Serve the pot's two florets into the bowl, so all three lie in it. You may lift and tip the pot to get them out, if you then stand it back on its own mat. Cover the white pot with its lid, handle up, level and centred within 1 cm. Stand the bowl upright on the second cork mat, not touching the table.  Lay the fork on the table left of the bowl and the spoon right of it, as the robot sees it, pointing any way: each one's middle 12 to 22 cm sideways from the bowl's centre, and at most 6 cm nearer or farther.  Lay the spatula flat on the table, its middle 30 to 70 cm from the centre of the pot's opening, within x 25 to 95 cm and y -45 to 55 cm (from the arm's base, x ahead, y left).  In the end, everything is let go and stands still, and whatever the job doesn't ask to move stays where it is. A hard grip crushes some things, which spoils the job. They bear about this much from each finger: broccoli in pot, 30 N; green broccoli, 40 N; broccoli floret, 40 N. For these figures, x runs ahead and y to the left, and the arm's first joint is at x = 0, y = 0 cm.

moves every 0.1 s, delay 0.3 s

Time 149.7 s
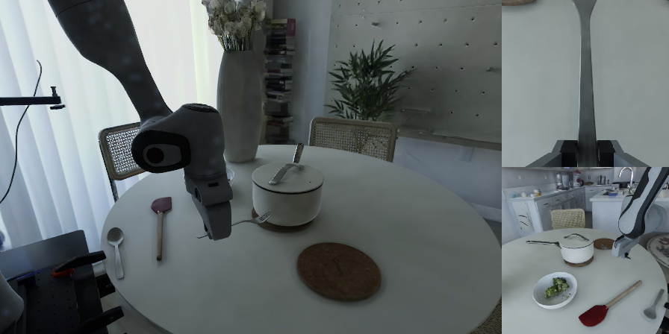C523 R478601397501600500539499408014e409461379

R546515502
R538514504
R542516506
R543517509
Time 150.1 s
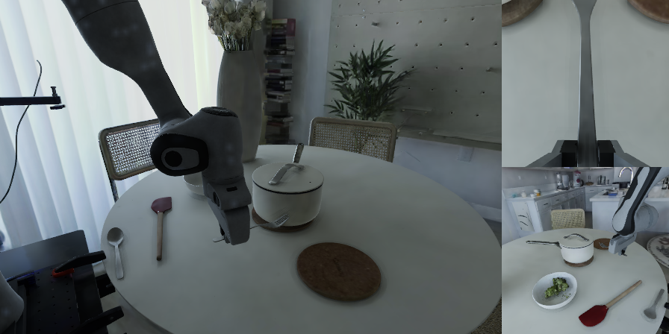C523 R488602395501600500537499407014e414464381

R536515510
R530518518
R523520523
R517520525
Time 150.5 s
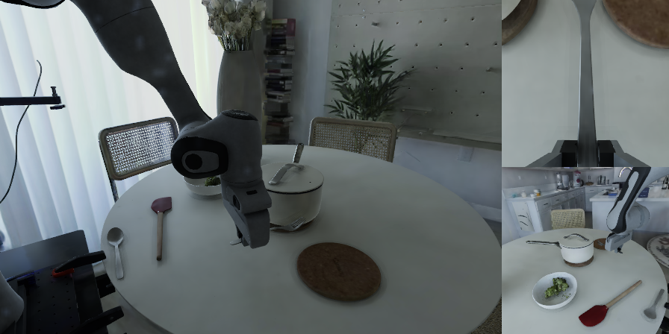C523 R497604395501600500537499407014e419468383

R514523521
R511524515
R510524511
R510521508
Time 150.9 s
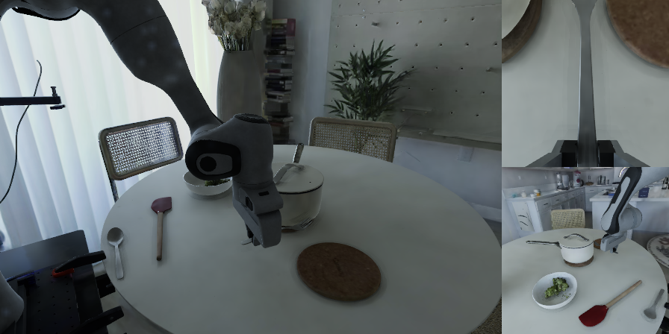C523 R501607400501600500538499408014e422473386

R510519507
R510518506
R509516506
R509515506
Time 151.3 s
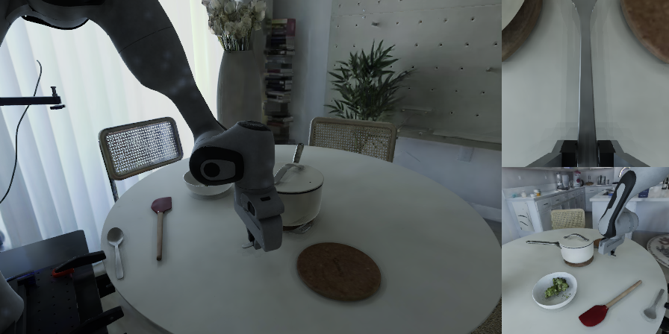C523 R501611401500600499538499408014e424476388

R509515506
R509514506
R509513505
R509512505
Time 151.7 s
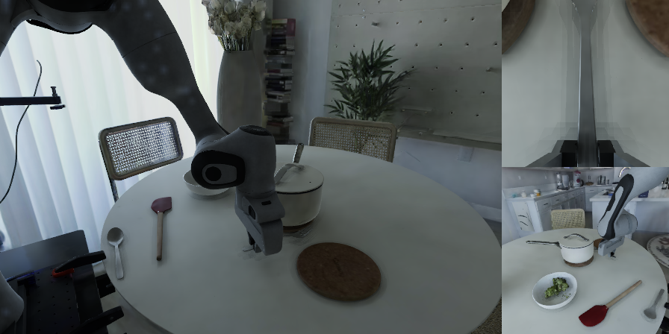C523 R502613401499600499538499407014e425477388

R509510505
R509509505
R509509505
R509509505
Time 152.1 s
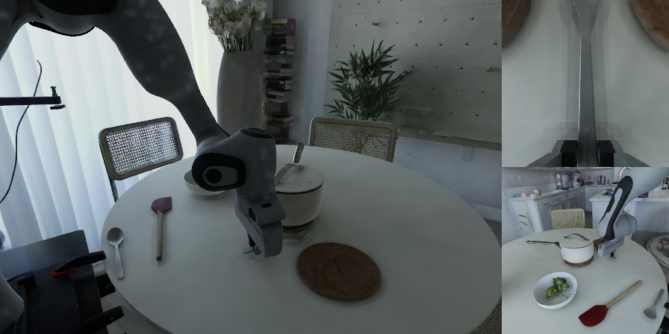C523 R502615401499600499537499407014e426478389

R507508504
R505506503
R503504502
R501501501
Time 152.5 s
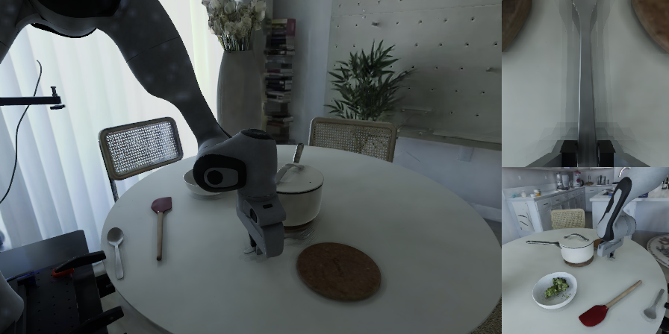C523 R503616402500600500538500407014e427479389

hold
R499498500
R499498500
R499498500
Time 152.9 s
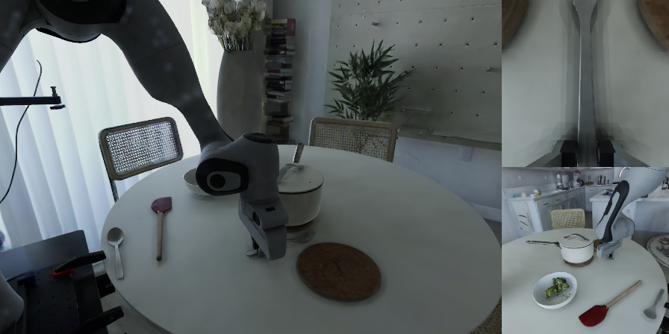C523 R504617403500600500538500408014e428481389

R499498500
R499498500
R499498500
R499498500
R499498500
R499498500500501500520
R499498500500501500520
R499498499500501500519
R499498499
R498499499
R498500499
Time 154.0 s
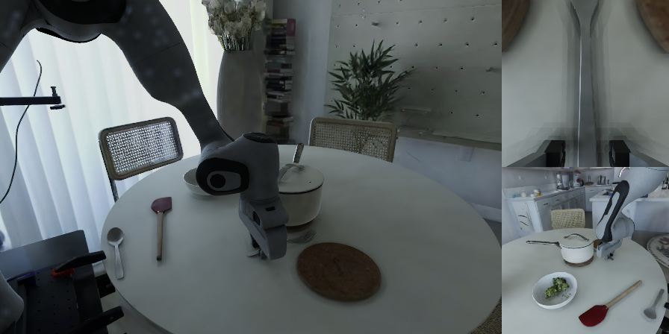C523 R504617403500600500538500408034e428481389

R498500498
R498500498
R498500499
hold
hold
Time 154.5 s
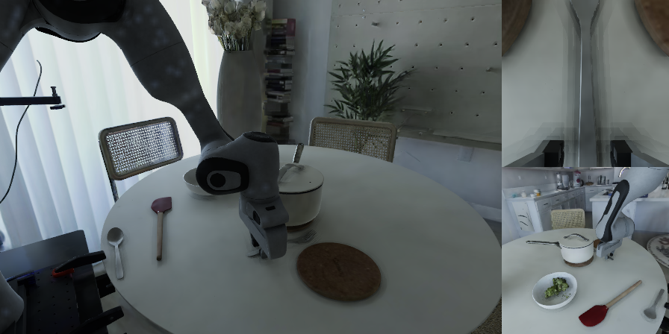C523 R504617403500600500538500407034e428481389

hold
hold
R497488500
R493478500
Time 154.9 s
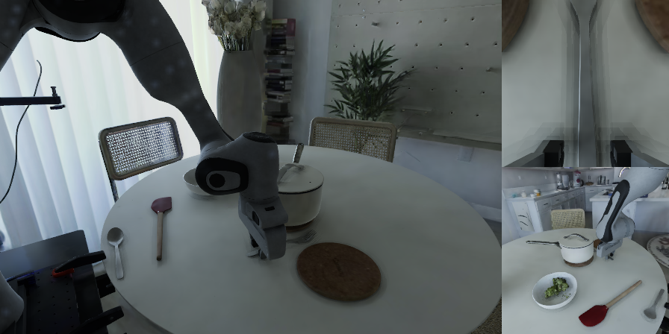C523 R504617403500600500537500407034e428480389

R479473501499493500500
R465472503499487501500
R453478503499480501500
R447483502499476501500
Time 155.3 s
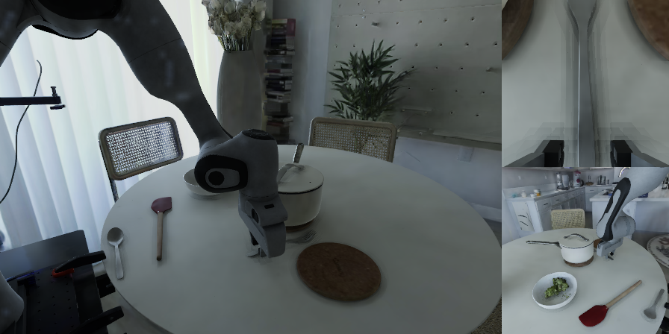C523 R503613403501600501537500407034e425478388

R461489499499480500500
R461492499499478500500
R461494500499475499500
R457495501500472499500
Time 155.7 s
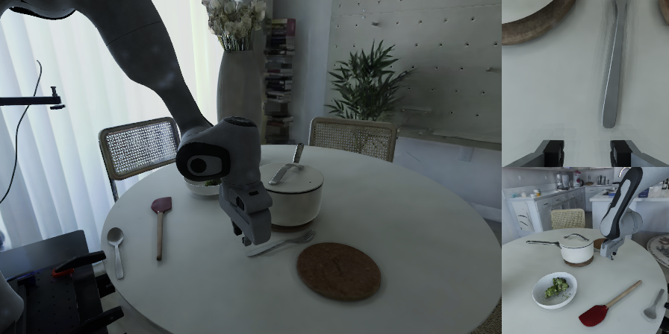C523 R490608405499600500552501414034e419470386

R453495503500470499500
R453494503500469499500
R454493503500469499500
R455493503501469499500
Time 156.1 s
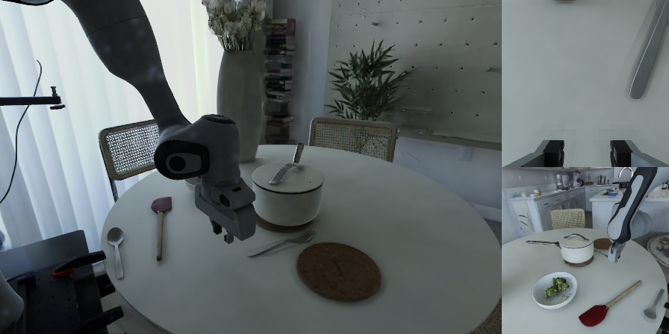C523 R479608405499600500569501428034e414466384

R456493503501469499500
R456493503501469499500
R457493503501469499500
R457493504501469498500
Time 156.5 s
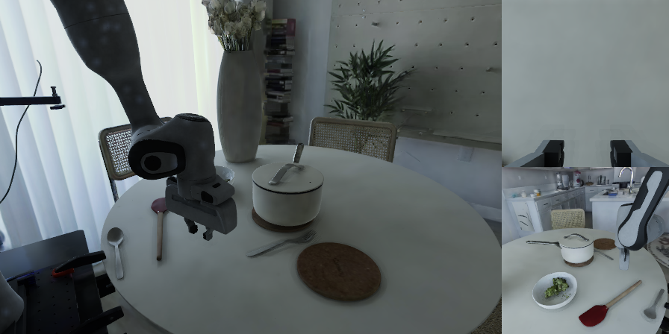C523 R465607406499600499586501450034e409462381

R457493504501469498500
R456493504501469499500
R456493504501469499500
R456493505501469499500
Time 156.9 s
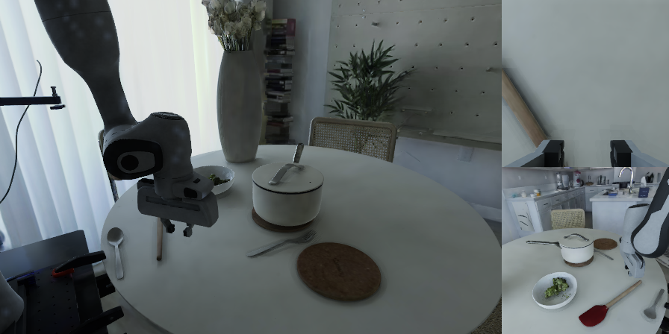C523 R452606407499600499597501475034e405459378

R455493505501469499500
R455493505501470499500
R457494505501473499500
R468494505501478499500
